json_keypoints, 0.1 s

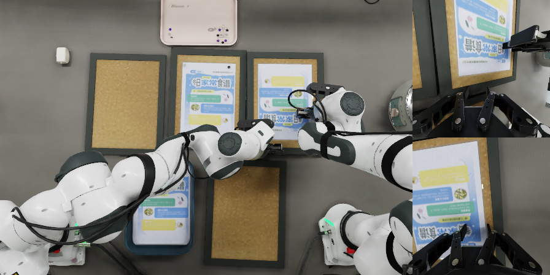R 401 -395 37, 6 4 -100, -11 -99 -5, 56. L 276 -244 54, 1 -50 -87, -1 -87 50, 50. Camera 209 -1 1267, 9 0 -100, 0 -100 0
{"right": {"points": [394.6, -399.5, 157.0, 405.3, -357.2, 39.0, 397.2, -432.4, 35.5]}, "left": {"points": [275.0, -183.9, 158.2, 275.7, -274.2, 71.7, 276.4, -213.4, 36.7]}}

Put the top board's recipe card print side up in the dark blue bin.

{"right": {"points": [395.4, -394.2, 156.9, 406.0, -352.2, 38.9, 398.0, -426.9, 35.5]}, "left": {"points": [274.5, -182.8, 146.4, 274.4, -272.7, 59.4, 275.2, -211.5, 24.6]}}
